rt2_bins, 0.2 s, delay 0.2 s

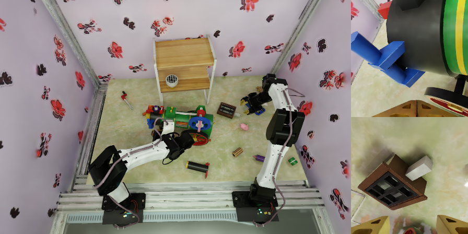R 453 -325 95, 14 42 -90, -92 -29 -28, 37. L 290 146 152, 78 46 -42, 23 -84 -49, 0. Camera -129 44 961, 53 1 -85, -1 -100 -2

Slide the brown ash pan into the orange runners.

0 126 125 123 135 139 103 150 128 128 128 128 128 128 255
